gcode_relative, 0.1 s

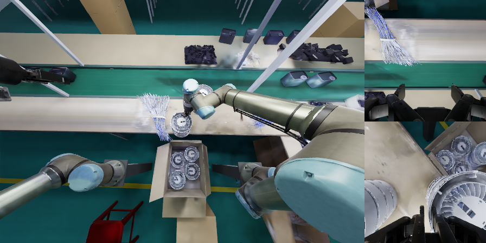R 407 -38 175, 0 -2 -100, -77 64 -1, 15. L 377 520 534, 48 0 -88, 0 100 0, 88. Camera 83 4 869, 36 0 -93, 2 -100 0

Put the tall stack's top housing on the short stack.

T1 G91 G1 X-0.5 Y1.2 Z1.0 A0.0 B0.0 C0.0 S19.7
